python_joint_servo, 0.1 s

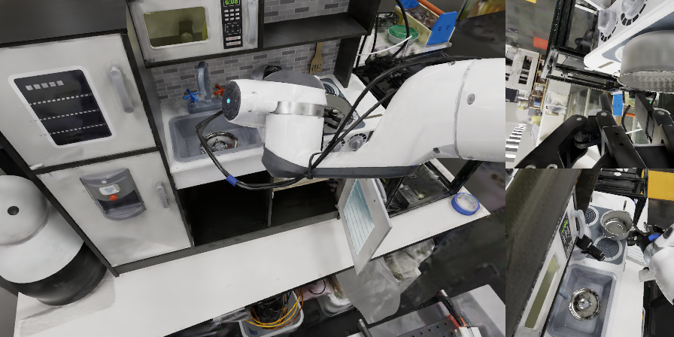R joints 27 13 4 -103 -57 92 108, 593 95 624, 26 -82 -50, 91 38 -15, 30. Camera 66 474 1151, 61 -19 -77, -30 -95 0
arm.servo_j([0.477, 0.231, 0.063, -1.805, -0.999, 1.610, 1.883])
arm.gripper.move(0.030)

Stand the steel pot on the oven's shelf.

arm.servo_j([0.508, 0.318, 0.028, -1.769, -1.134, 1.532, 2.109])
